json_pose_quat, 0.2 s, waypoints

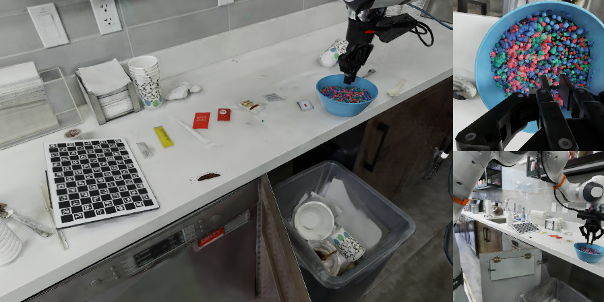R 663 -192 100, 0 1 -100, -14 99 1, 18. Camera 170 510 525, 66 -37 -65, -53 -85 -5
{"arm": {"position": [0.663, -0.192, 0.100], "rotation": [0.001, 0.069, -0.998, -0.003], "gripper": 0.018}}

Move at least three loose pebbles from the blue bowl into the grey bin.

{"arm": {"position": [0.667, -0.195, 0.100], "rotation": [0.000, 0.070, -0.998, 0.000], "gripper": 0.000}}
